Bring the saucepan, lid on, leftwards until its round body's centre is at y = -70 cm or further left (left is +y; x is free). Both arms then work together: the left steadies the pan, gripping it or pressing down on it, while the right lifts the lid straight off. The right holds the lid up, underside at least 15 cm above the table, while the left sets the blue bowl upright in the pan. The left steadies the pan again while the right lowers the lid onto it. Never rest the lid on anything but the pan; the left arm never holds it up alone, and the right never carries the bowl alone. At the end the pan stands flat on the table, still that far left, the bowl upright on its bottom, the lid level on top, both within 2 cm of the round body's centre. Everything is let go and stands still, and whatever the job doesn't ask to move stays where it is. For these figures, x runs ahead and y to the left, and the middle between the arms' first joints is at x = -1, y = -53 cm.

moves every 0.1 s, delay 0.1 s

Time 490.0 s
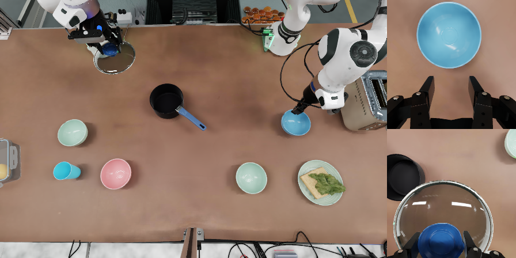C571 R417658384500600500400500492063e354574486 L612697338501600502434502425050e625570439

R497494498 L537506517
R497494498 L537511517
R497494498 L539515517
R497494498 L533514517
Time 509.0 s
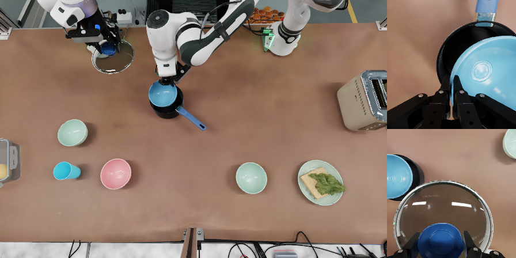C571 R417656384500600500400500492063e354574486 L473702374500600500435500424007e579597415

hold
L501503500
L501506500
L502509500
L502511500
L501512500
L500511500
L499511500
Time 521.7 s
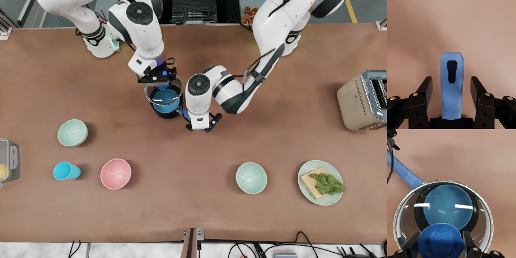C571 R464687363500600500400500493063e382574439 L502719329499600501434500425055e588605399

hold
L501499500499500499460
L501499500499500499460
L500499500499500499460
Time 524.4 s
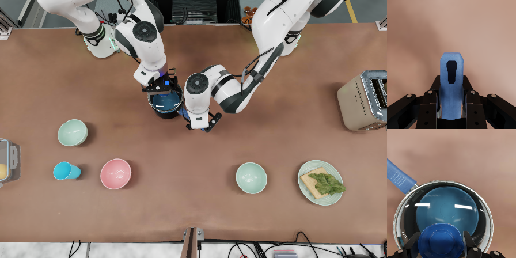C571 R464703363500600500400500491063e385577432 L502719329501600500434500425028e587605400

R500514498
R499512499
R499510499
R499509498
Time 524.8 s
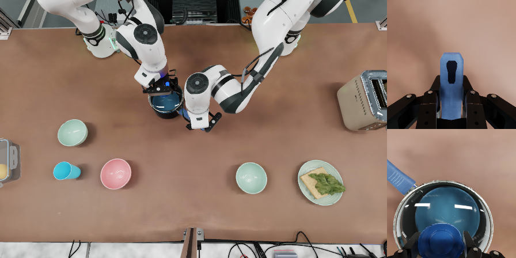C571 R464704363500600500400500491063e386577431 L502719329501600500434500425028e587605400

R499509498
R499509498
R499509498
R499509499
R499508499
R500506499
R500504500
R501503500
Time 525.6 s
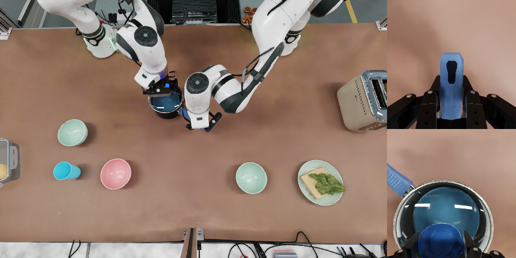C571 R463706363500600500400500492063e386578430 L502719329501600500434500425028e587605400

R501502500
R501502500
R501502500
R501502500
R501502500
R501502500
R501502500
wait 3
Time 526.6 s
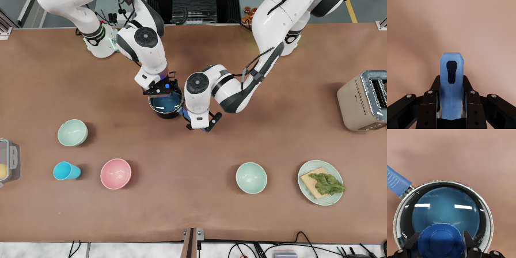C571 R463707362500600500400500493063e387578430 L502719329501600500434500425028e587605400

hold
hold
R501502500
R500504500
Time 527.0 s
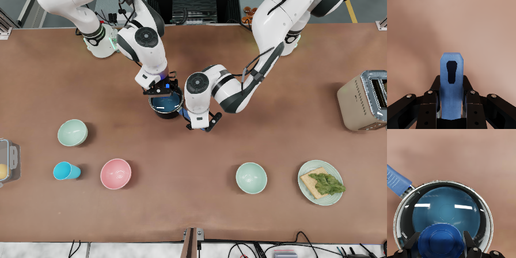C571 R464707363500600500400500492063e387578430 L502719329501600500434500425028e587605400

R500506500
R500508500
R500510500
R499510501
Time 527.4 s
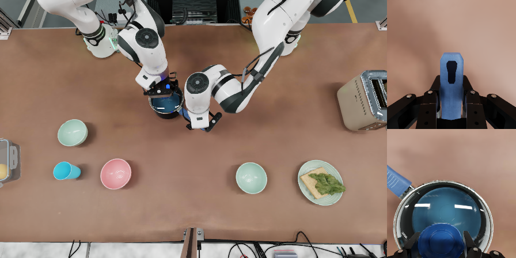C571 R464708363500600500400500492063e387578429 L503719329501600500434500425028e587605400

R499507501
R499504501
R499503501
R499503501
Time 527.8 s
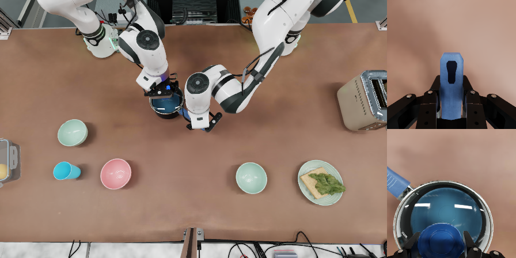C571 R464709362500600500400500492063e388579429 L503719329501600500434500425028e587605400

R499503501
R499503501
R499503501
R499503501
R499503501
R499503501
R499503501
R499503501
R499503501
R499503501
R499503501
R499503501
R499503501
R499503501
R499503501
R499503501
R499503501
R499503501
R499503501
R499503501
R499503501
R499503501500500500526 L499500501500500501532
R499503501500500500526 L499500501500500501532
R499503501500500500526 L499500501500500500532
R498502501500500500518 L500500500500500500524
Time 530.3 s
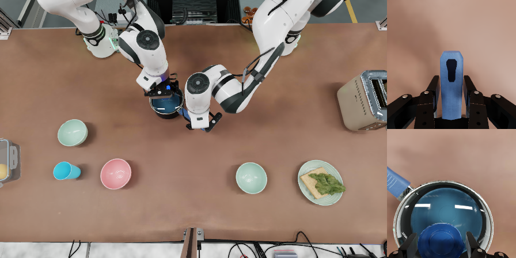C571 R464710362500600500400500492077e388579428 L502719330500600500433500426041e587605400

R498500501500500500506 L502501498500499500512
R499498500 L503502497
R499497501 L504503497
R499497501 L503503497
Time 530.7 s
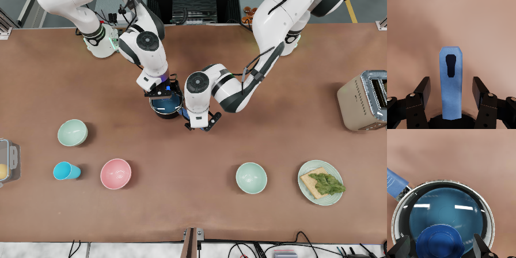C571 R464711363500600500400500493089e388579428 L502718330499600501432500426060e587605400

R499497501 L503503497
R499497501 L503503497
R499497501 L503503497
R499497501 L503503497
R499486501 L503492497
R499475501 L502481498
R499454501 L501459499
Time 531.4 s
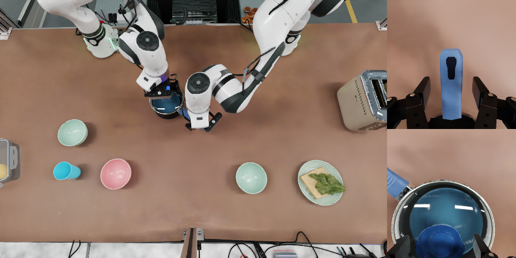C571 R464711362501600500400501493089e388579429 L502718330499600501433500426060e588604400

R499435502 L500441499
R499426503 L500432499
R500426506 L499432498
R501448509503499499500 L498454497
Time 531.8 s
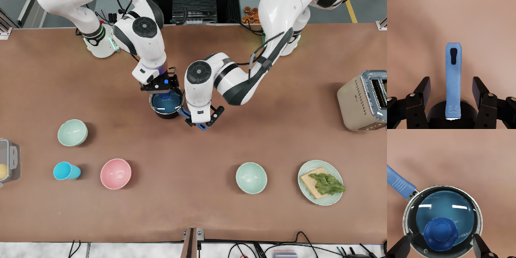C571 R463695360499600497400498493089e385576434 L503702330500600501434501425060e590599403

R502470510504498498500 L498477496
R503489509505498498500 L496496495
R504498508506498498500 L496505495
R504499508506498498500 L495506495
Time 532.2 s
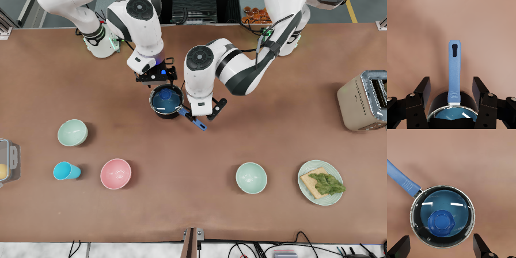C571 R462685361498600495400498494089e382573440 L503692331500600500433500425060e592595407

R505499507505498498500 L495506495
R505499507505498498500 L495506495
R505499507505499498500 L495506495
R505499507505499498500 L495506494
R505499507505499498500 L495506494
R505499507505499498500 L495505494
R505499507505499498500 L495504494
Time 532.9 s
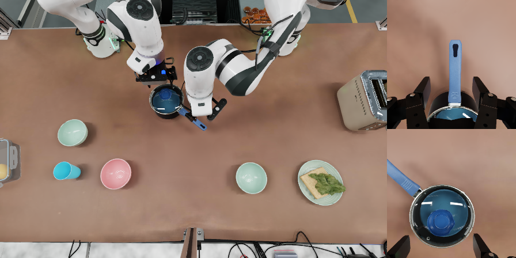C571 R462686361498600496400498493089e382573440 L504693331501600500433501425060e591595406

R505498505504498498500 L495503494
R504498502503499498500 L495502494
R503498499 L494501494
R501498499 L494501494
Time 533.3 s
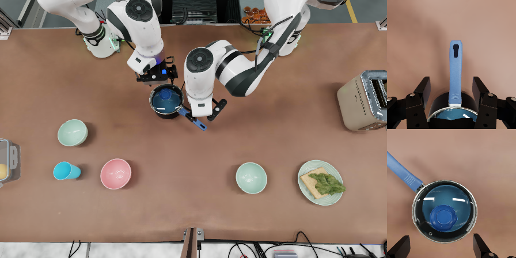C571 R463686363499600499400499493089e382573440 L504694331501600501433501425060e591595406

R501499499 L494501494
R501499499 L494501494
R501499499 L494501494
R501499499 L495501495
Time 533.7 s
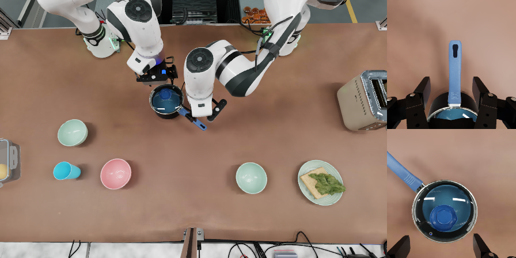C571 R463686363500600499400500493089e382573440 L503693330500600500434500425060e591595406

R501499499 L496501497
R501499499 L498501499
R502499499
hold
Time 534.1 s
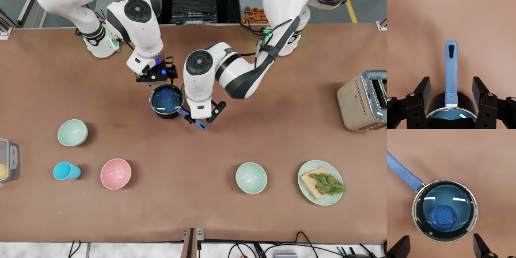C571 R463685363500600500400500493089e382573440 L502694329500600500434500425060e591597405

hold
hold
hold
hold
hold
